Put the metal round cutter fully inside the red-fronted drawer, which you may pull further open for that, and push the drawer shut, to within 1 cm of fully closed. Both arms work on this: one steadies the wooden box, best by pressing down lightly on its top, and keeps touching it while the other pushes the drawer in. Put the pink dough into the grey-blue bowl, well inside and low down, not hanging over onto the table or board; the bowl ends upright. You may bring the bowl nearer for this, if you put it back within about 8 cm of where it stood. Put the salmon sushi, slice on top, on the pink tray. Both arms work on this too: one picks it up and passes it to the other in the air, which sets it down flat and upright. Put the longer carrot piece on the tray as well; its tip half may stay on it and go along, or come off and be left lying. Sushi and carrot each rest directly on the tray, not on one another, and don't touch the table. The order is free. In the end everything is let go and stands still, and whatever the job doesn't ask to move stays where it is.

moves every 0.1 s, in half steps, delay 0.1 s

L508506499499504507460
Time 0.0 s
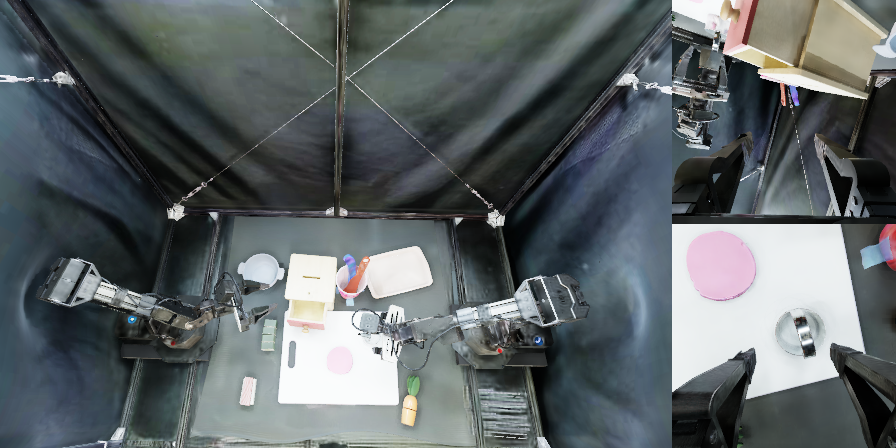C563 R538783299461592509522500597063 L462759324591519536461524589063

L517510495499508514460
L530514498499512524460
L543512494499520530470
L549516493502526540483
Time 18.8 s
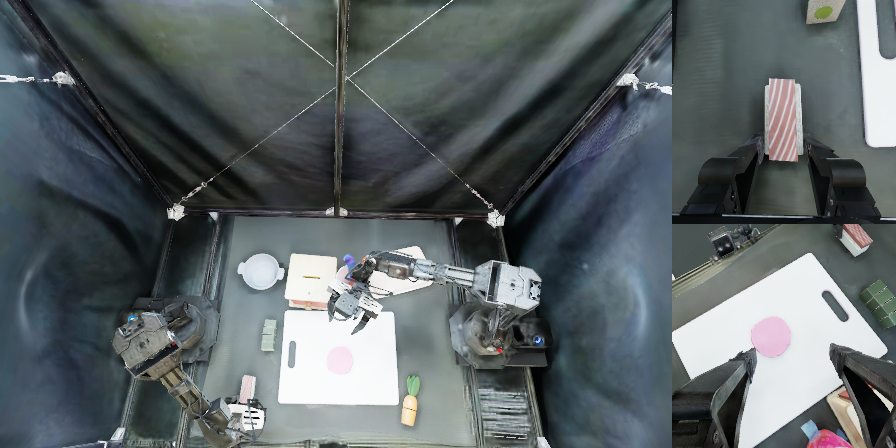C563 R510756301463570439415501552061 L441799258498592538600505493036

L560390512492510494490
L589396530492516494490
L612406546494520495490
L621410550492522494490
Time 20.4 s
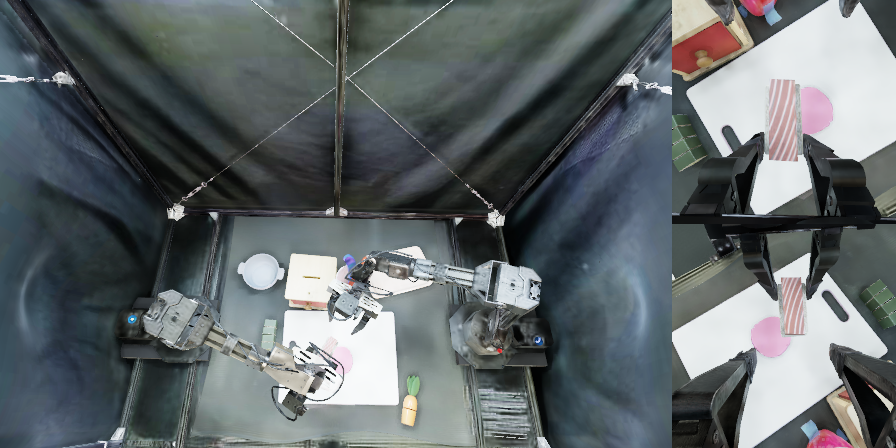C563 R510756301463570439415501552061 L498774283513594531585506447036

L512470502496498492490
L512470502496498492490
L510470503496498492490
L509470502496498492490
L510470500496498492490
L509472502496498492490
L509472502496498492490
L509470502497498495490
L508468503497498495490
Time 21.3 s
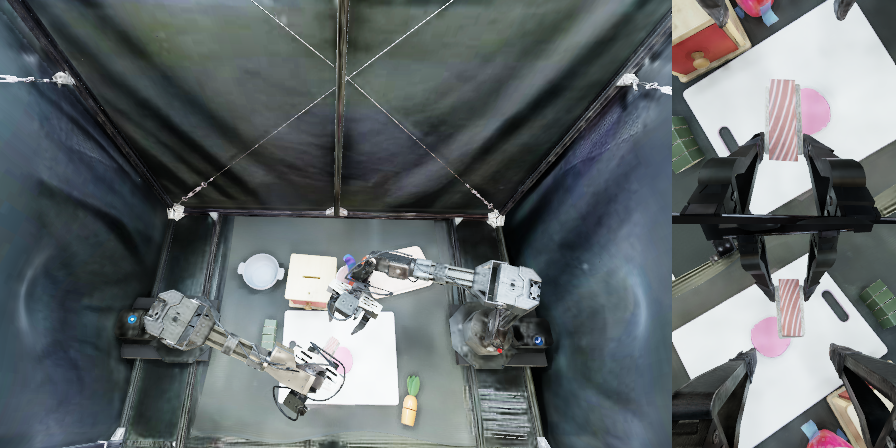C563 R510756301463570439415501552061 L499774283514594530584505447036

L508470503498498493490
L508472503496498492490
L509472502496496492490
L506472502496496492490
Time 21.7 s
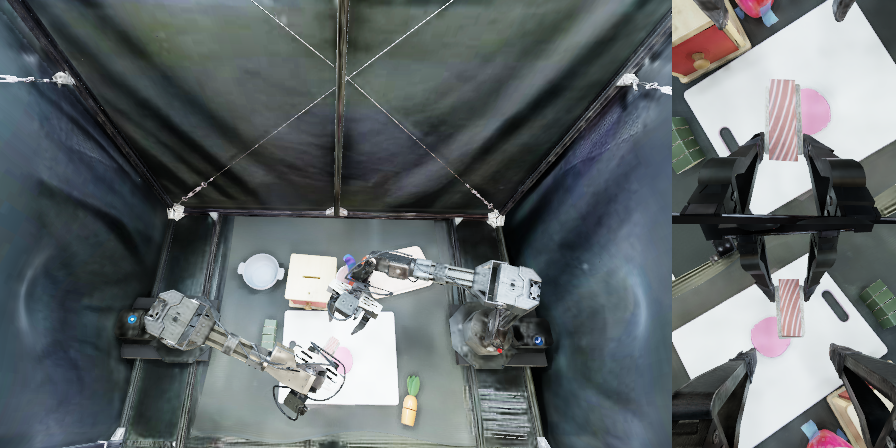C563 R510756301463570439415501552061 L499774283514594530584505446036

L506472502497496495490
L506472502497498495490
R495518491500500500494 L506472502496498492490
R490536484500502500494 L509470502496496492490
R487556472 L508472503496496492490
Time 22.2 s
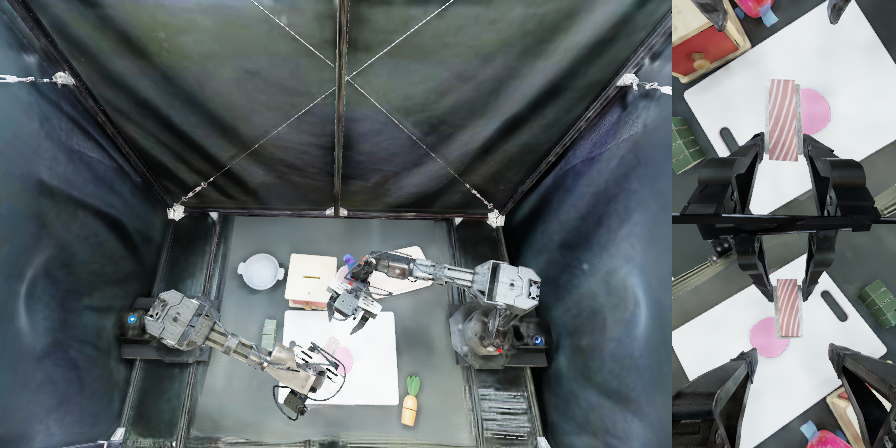C563 R509757301462570439415500553058 L499774283514594530584505446036

R488570460500502500500 L506470502498496493490
R489568456 L506472502497496495490
R490564458 L506472502495498493490
R490550464 L507472501496498492490
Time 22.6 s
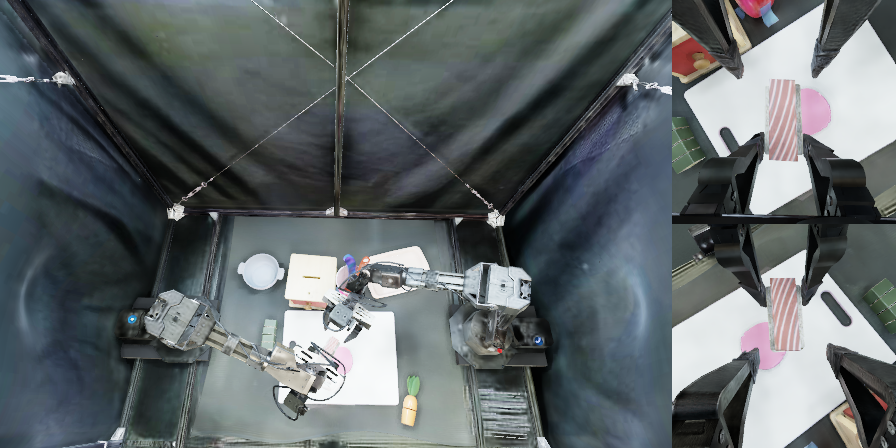C563 R506767296460570440416499554056 L499774283513594530584505447036

R492540468 L507470501496496492490
R497530475 L506470502498496493490
R501524480 L506470502496498492490
R506516487500500497472 L506472502496498492490
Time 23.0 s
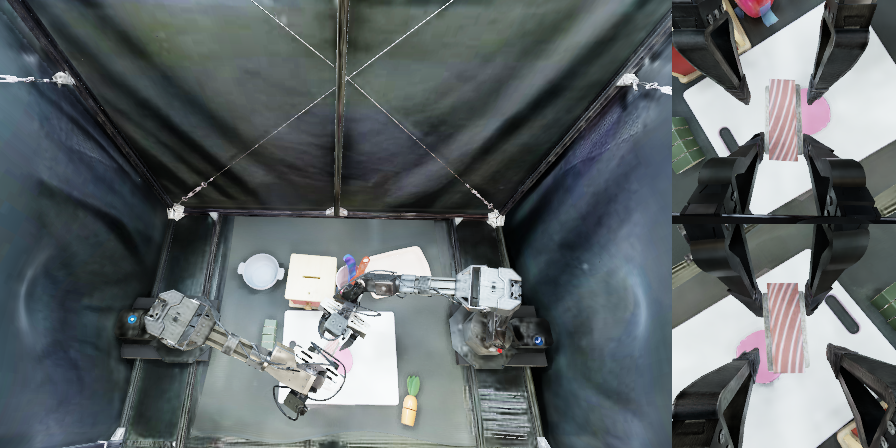C563 R503772292460570440416499554056 L499774283514594530584505446036

R507512491500500497472 L506470502496496492490
R509510492500500497483 L506470502495496493490
R505506494500500497492 L509468502496498492490
R507506495500500497492 L509468502496498492490
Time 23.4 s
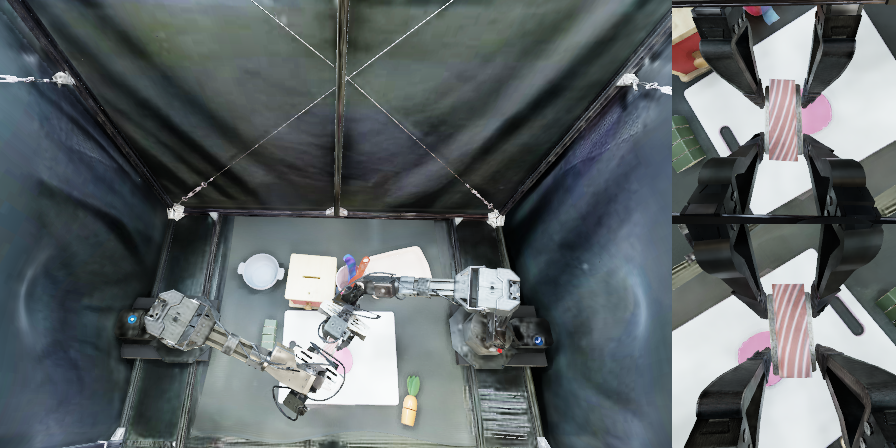C563 R503774291461570440416499554036 L498774283513594530584506447036

R505506497500500500492 L510468503496498492490
R505506497 L510468503496498492490
R505506497 L510468503496498492490
R505506497 L509468502496498492521
R507506495 L509468502496498492521
R505506497 L510468503496496492513
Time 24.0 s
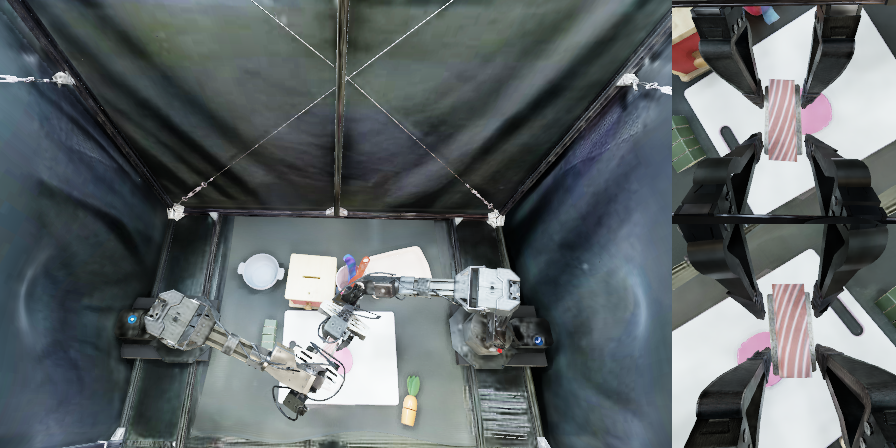C563 R503774291460570440416499555036 L498774283513595530584506447048

R508508493 L510468503496496492500
R508508493 L505448497496498492500
R508504493 L500428490496498492500
R529498502500504497490 L495414465495486481479
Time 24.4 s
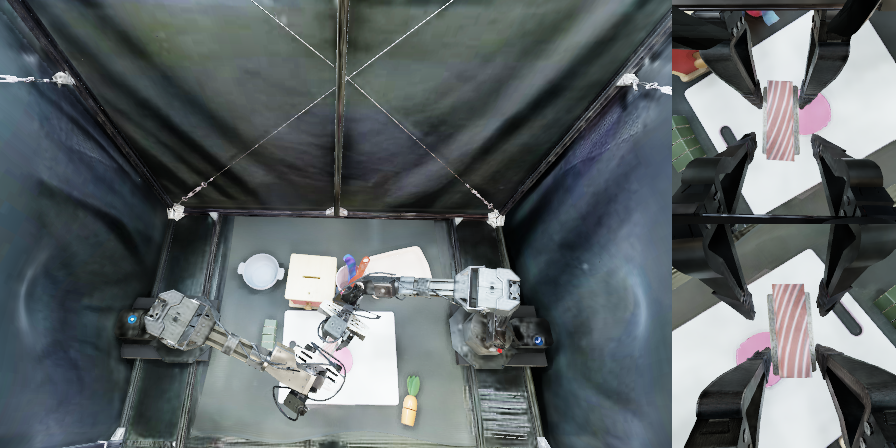C563 R503774291460570440416499555036 L498773283512594530585506447055

R548492510500508497490 L490406439491474467479
R581478526500518500490 L489432420488464454488
R603470544500524500490 L492464417485460448500
R617472562502528501490 L493492428485456448500
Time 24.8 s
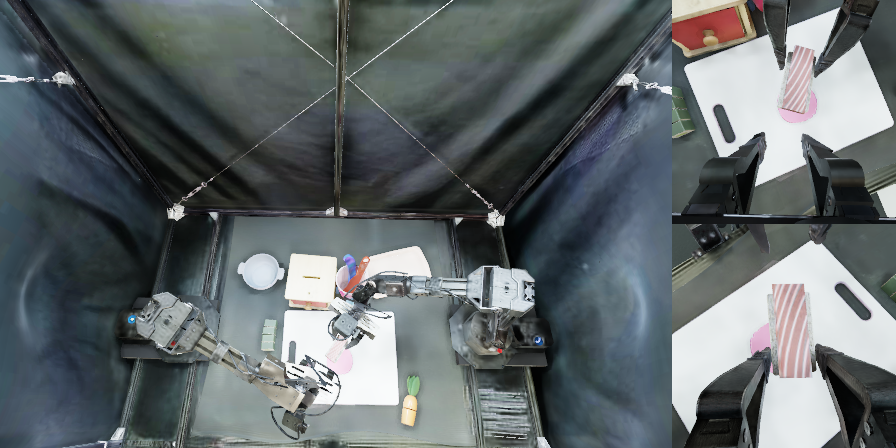C563 R512772294457570443420500560036 L497767273522592532593491464035

R622482571500532500490 L495504435485456448500
R619496582500532500490 L496516443487456449500
R614508588500532497490 L497528449489456450500
R610518593498530496490 L498534455489456450500
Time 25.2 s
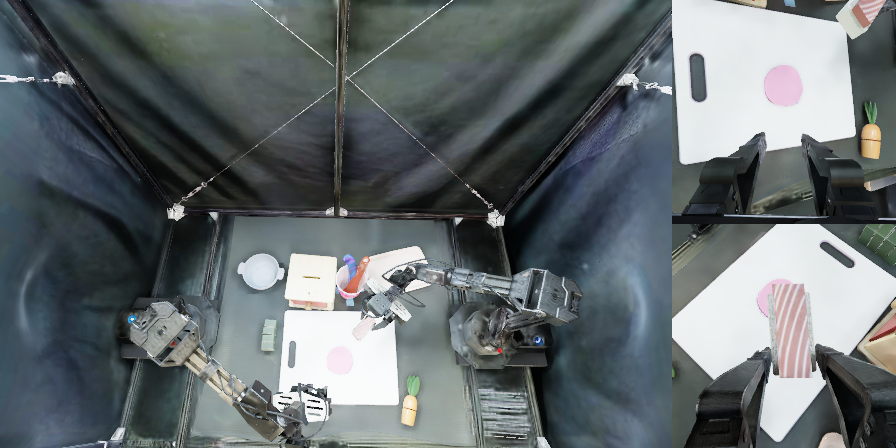C563 R532768308446570453433499575036 L496772262539585535592461494035

R609522594498530496490 L497538459487458452500
R606528595498530496490 L500542464487458452500
R605534593497530498490 L501542467489456450500
R595550593497530498490 L500538474489460456500
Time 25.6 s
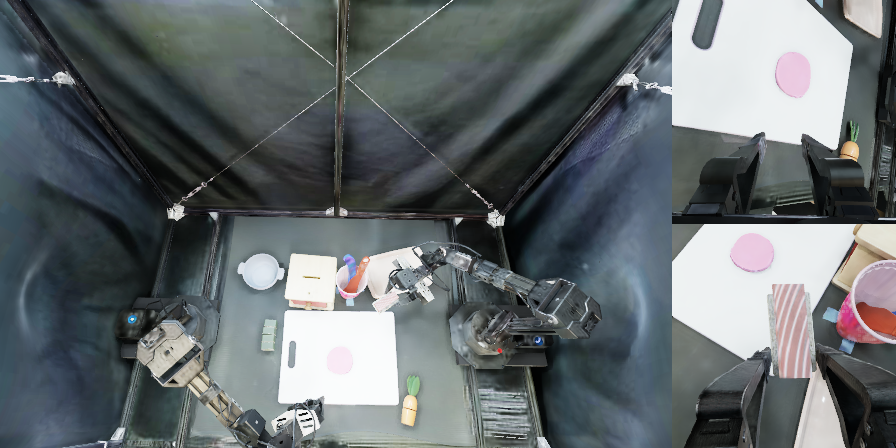C563 R550771326438570465449498586036 L495783255550574544575437521035

R587562592495532496490 L503530477490464458500
R569574578494528495490 L508512481491474467500
R553576565494526498490 L508500483493480474500
R533564542494518498490 L510488487492486481500
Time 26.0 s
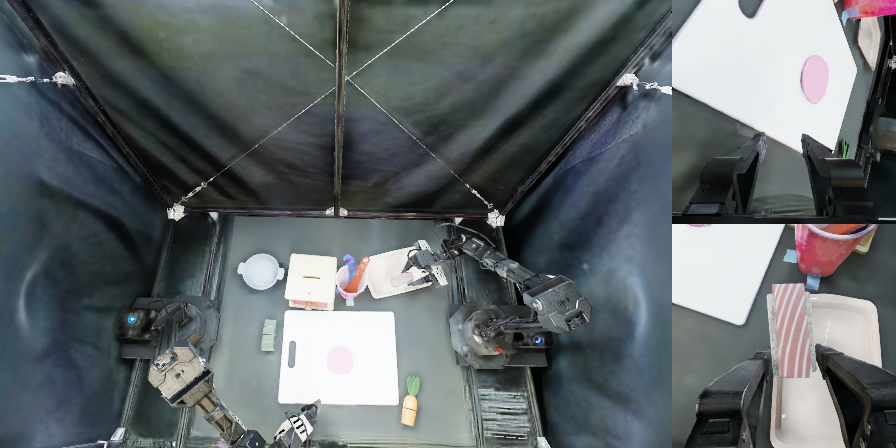C563 R563780344432570478466497594036 L493794253554565553555425536035

R523552523494514498490 L508480486492490484500
R514536508494508498490 L509474489493494487500
R513528500494506498490 L510472487493498489500
R509520492494502498490 L509470489493498492500
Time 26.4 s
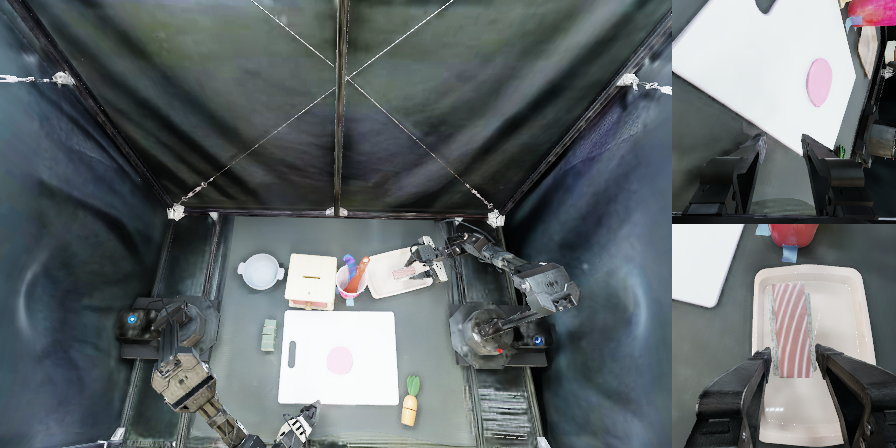C563 R566787351431570484474497597036 L493796253554563556550423538035

R507514488 L509468489493498492500
R505512484 L510470490492498491500
R504510485 L509470489493498492500
R505510484 L510470490493498492500
R505510484 L509470492493498492500
R505510484 L509470492493498492500
R505510484 L509470492493498492500
R505510484 L509470492493498492500
R505510484 L509468492493498492500
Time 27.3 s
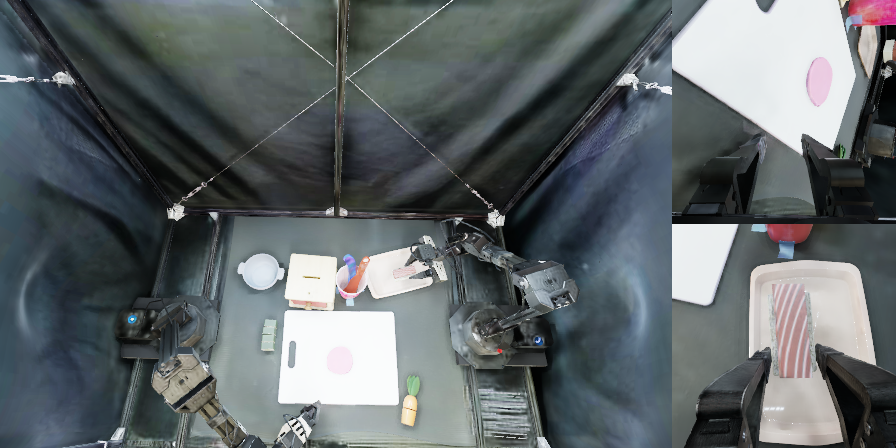C563 R567788352431570484475498597036 L493796253555563556550422538035

R504508488 L507470491493498492500
R503504492 L509470492493498492500
R501504496 L507470491493498492500
R501502496 L507472491493498492500
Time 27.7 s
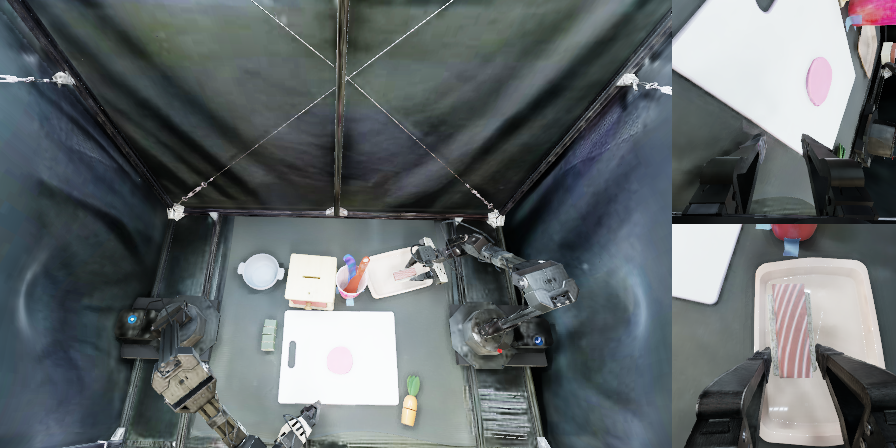C563 R567789350431570483475499597036 L494796253555563556550422539035

R501502496 L508472493493498492500
R501502496 L507472491493498492500
L507472491493500492500
L507472491493500492500
L508472493495498493500
L505472494495498493500
L505474494495498493500
L506474492495498493500
L506474492495498493500
L506474492492500494500
L506476492494500495500
L506474492495498493500
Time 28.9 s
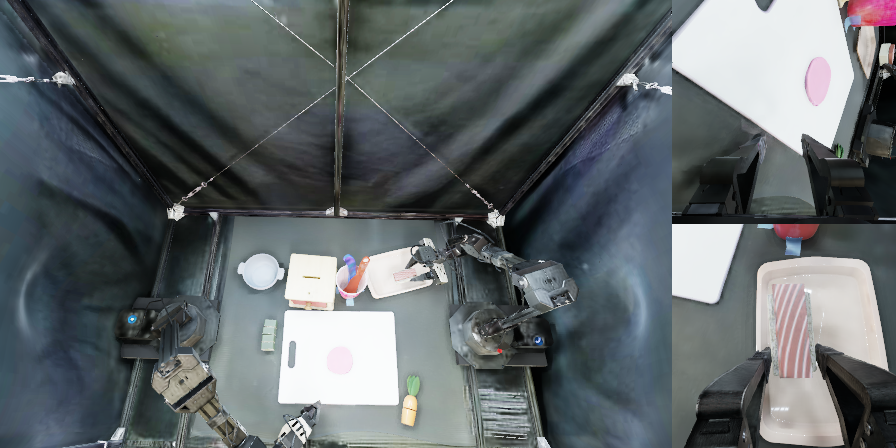C563 R567789350431570482475500597036 L494795252555562555549422539034

L505474497495498493500
L505472494495498493500
L505474494495498493500
L505474494495498493500
R500522503 L506474492495500493500
R500542503 L506474492495500493500
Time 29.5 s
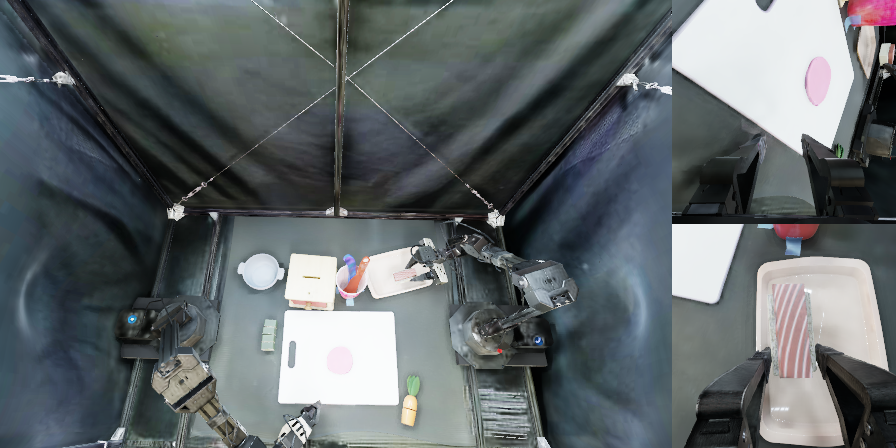C563 R567789350431570482474500597036 L494795253555562556549422539034

R500550500 L506474492494500495500
R500550500 L506474492494500495500
R500542500 L505474494495498493500
R500534500 L505474494495498493500
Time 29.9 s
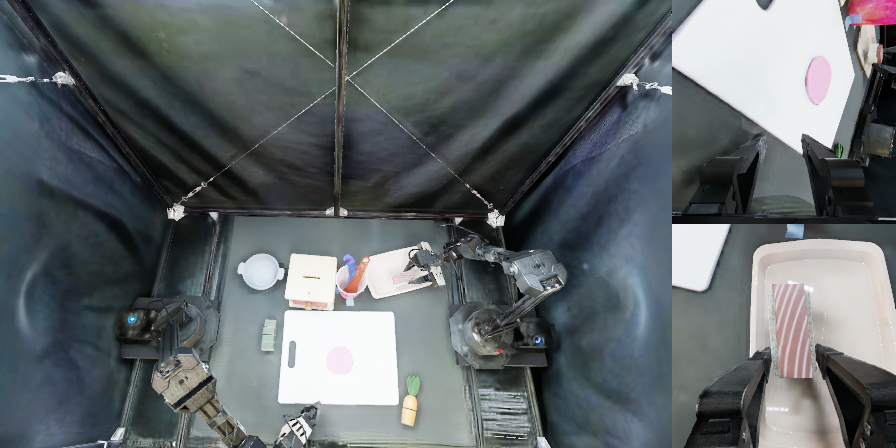C563 R567797350431570482474499597036 L494795252555562555549422539034

R501524498 L505474494495498493500
R500520500 L506476492494500495500
R501512498500502500517 L505474494494498495500
R504510498498500499517 L505474494495498493500
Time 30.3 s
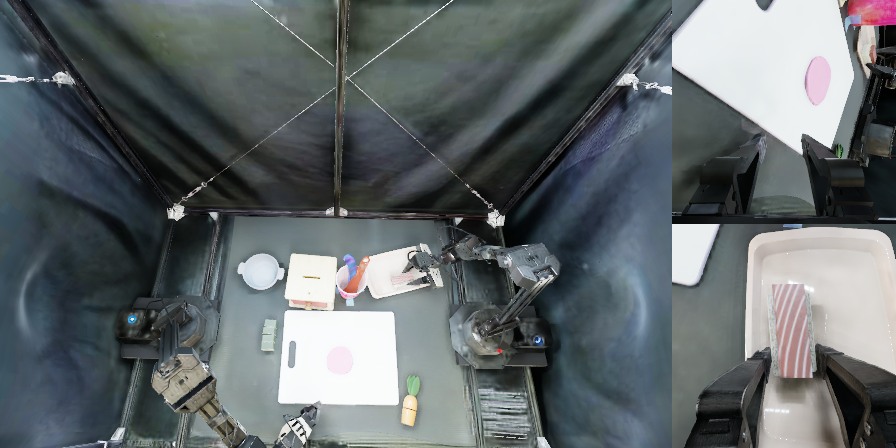C563 R567801350431570482475499597038 L494795252555562556549422539034

R502506497498500499512 L506474492495500493500
L506474492495498493500
R506476499 L505474494495498493500
R512452502 L506474492495500493500
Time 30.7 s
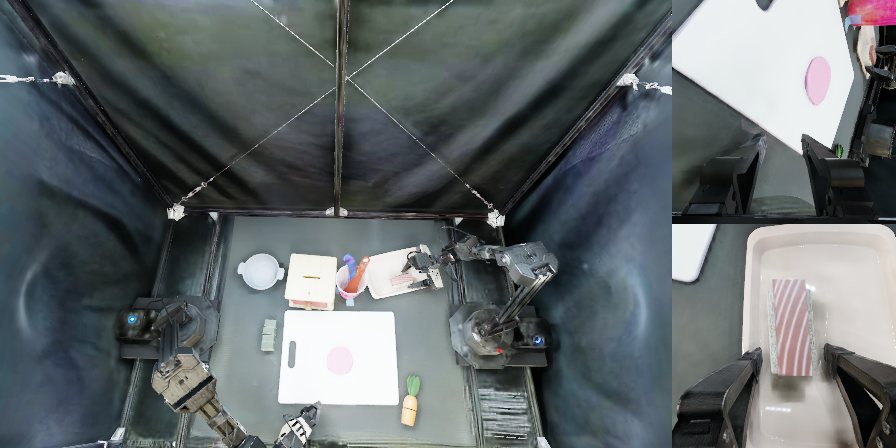C563 R567802350431570482475500597052 L494795253555562556549422539034

R514422483505492497500 L506476492494500495500
R515404466511486493500 L506476492494500495500
R504414421518470487500 L505474494495498493500
R494432383523458480500 L505474494495498493500
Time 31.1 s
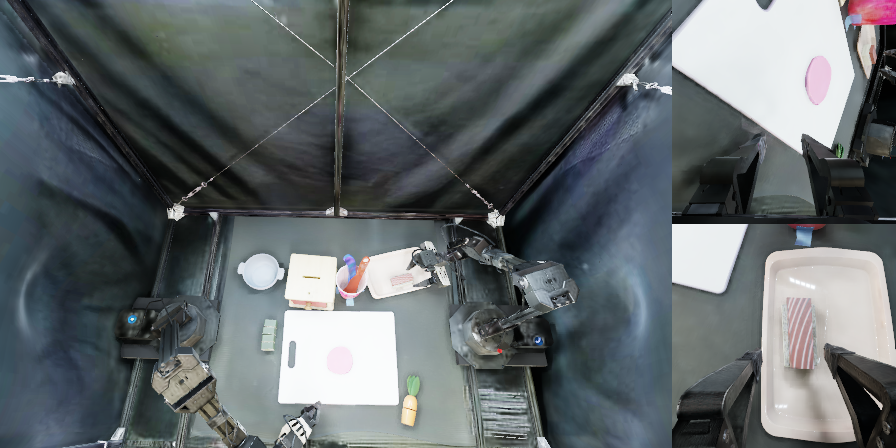C563 R569789346434573481470498595052 L494795252555562555549422539034

R462456368528446474500 L504476495495498493500
R441472372531444474500 L505474494495498493500
R408488394533442475500 L505474494494498495500
R384496418534444476500 L506476492494500495500
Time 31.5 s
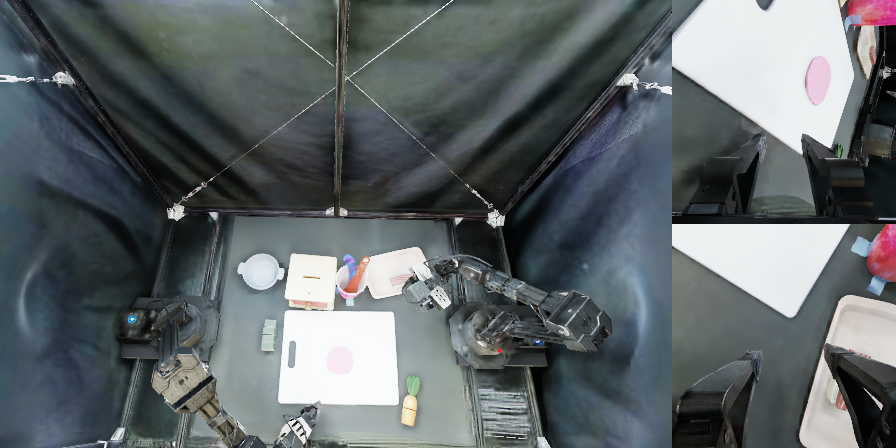C563 R563782323455585474441493581052 L494795252555562556549422539034

R366504437532448479500 L506474492495500493500
R359510446531448481500 L505474494495500493500
R354510453531450481500 L505474494495498493500
R353510450529452480500 L505474494495498493500
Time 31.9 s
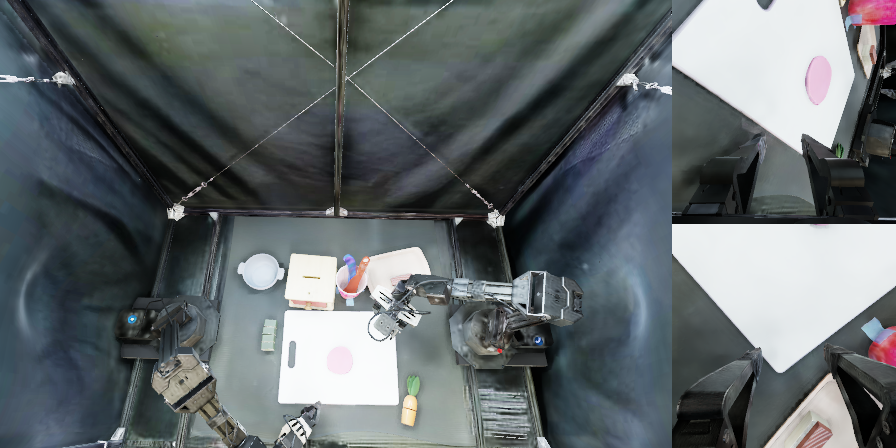C563 R541784311478595479417493556052 L494795252555562555549422539034

R368520454526454483500 L505474494495500493500
R383528461525454484500 L505476494494500495500
R421532478522466489500 L505474494494500495500
R453532488515476494500 L505474494495498493500
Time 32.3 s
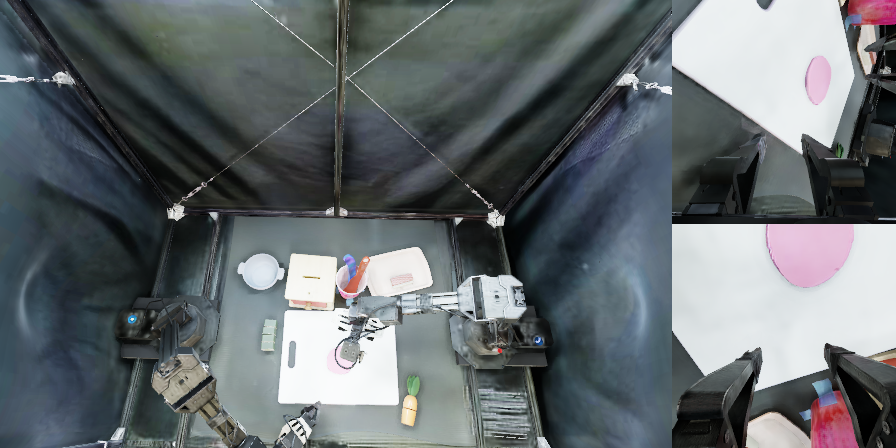C563 R521790303497599490404500529052 L494795252555563555549422539034

R471520498510484500500 L504474495495498493500
R479510501506490502500 L504474495495498493500
R482496501503494505500 L505474494495498493500
R483490499501496506500 L505474494495498493500
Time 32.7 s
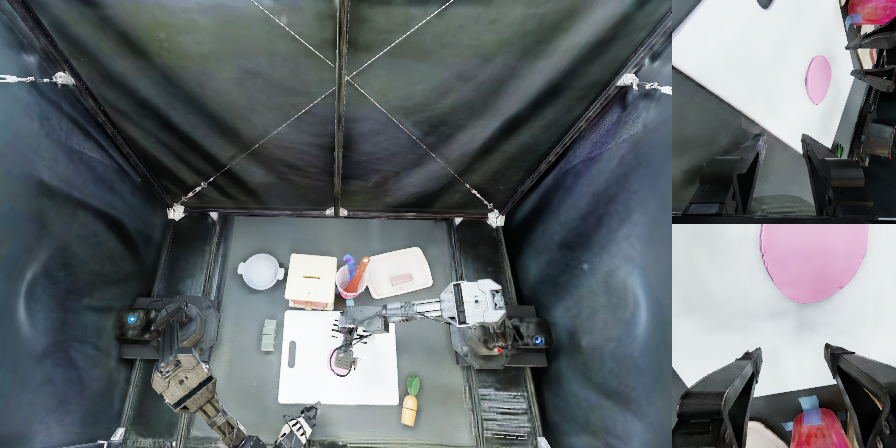C563 R519796303503600495402503521052 L494795252555562555549422539034

R482486496501498508500 L505474494495498493500
R482484496501498508500 L505474494495498493500
R484484498501498506500 L505474494494500495500
R487486497 L505474494494500495500
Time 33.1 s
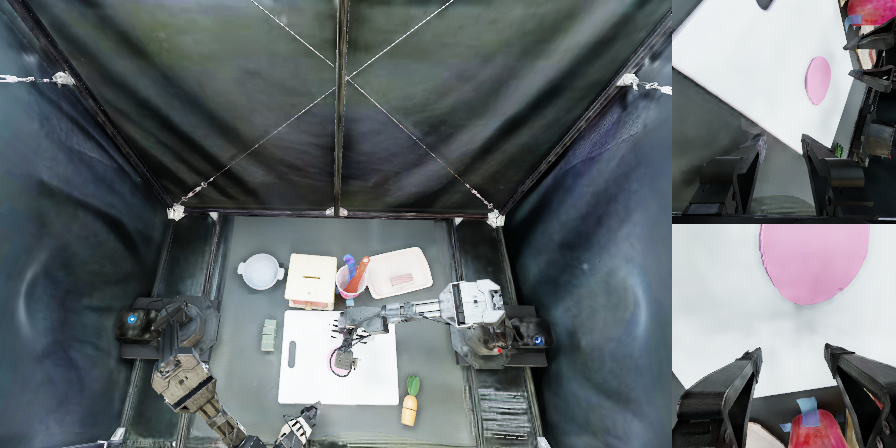C563 R518796303502600495402503520052 L494795252555562556549422539034

R486486499501500506500 L505474494495498493500
R484484498499500507500 L504474495495498493500
R484484498499500507500 L505474494495498493500
R484486498501500506500 L505474494495500493500
R486484499502500507500 L505474494495500493500
R484486498501500508500 L505474494494498495500
R484484498499498507500 L504474495494498495500
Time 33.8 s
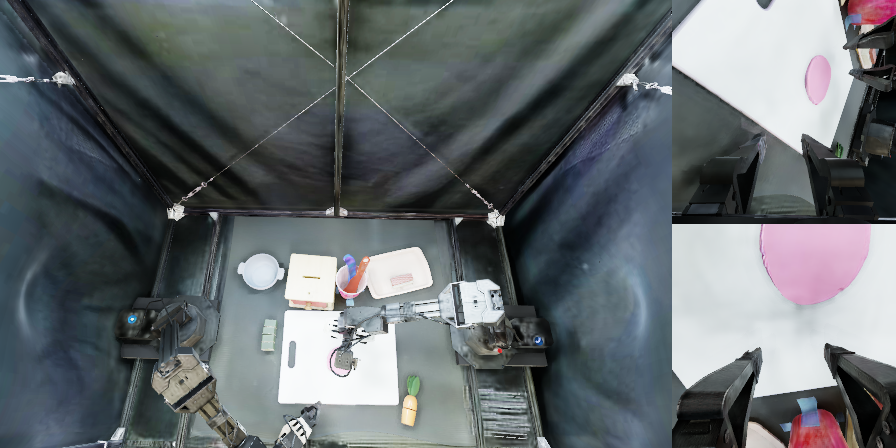C563 R518796303503600496402504520052 L494795252555562555549422539034

R486484499499500507500 L504474495495498493500
R488486498 L505474494495498493500
R486484499501500506500 L505474494495498493500
R487484500501500506500 L505474494495500493500
R482494491501498506500 L508490493494500495500
R476500486501498508500 L509504495495500493500
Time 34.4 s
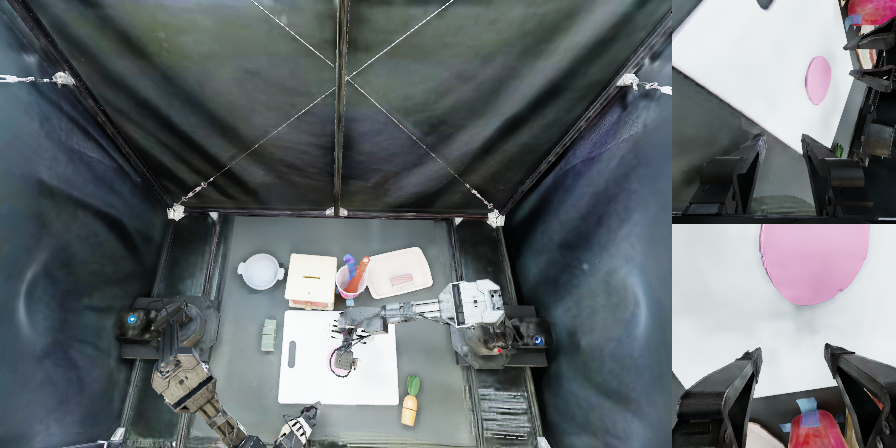C563 R518796302503600495402504520052 L494795252555562555549422539034

R472504480501498508500 L508510496497498495500
R471504479501500508500 L507510501
R472502483499500507500 L508504503497498495500
R474498484499500507500 L508502503494498495500
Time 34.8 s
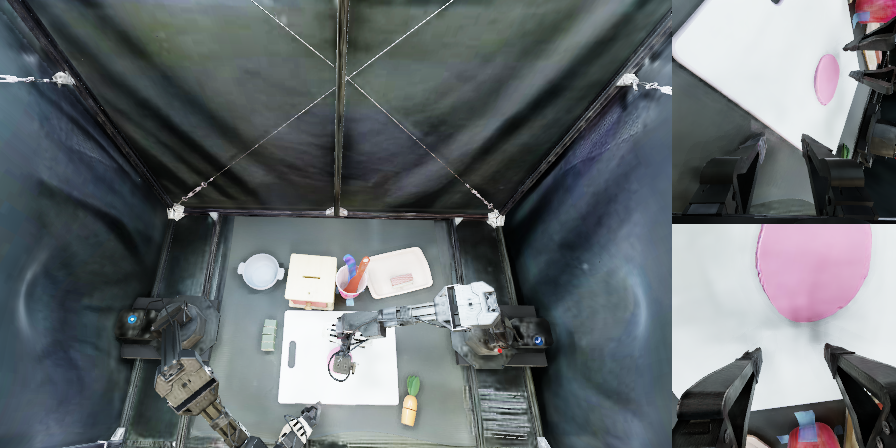C563 R517800300503600496402504519052 L494799252556562555549422539034

R474494487499500507500 L506498512
R474494487499500507500 L504498521
R476492486501500508500 L502500527
R477492490501502508500 L503498528
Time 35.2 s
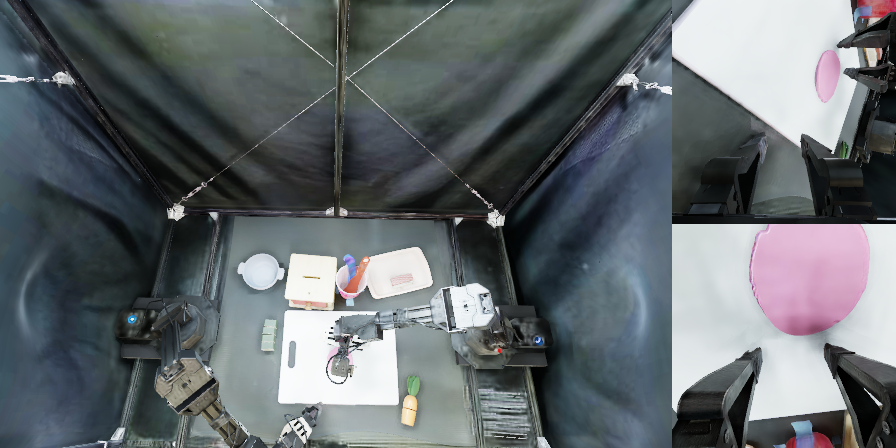C563 R516802298503600495402504519052 L495800252558562553548421539033

R479488491499500507500 L502498530498494499500
R482490494 L503498528498492499500
R484488495 L502498527499492502500
R485488496 L503500525499492502500
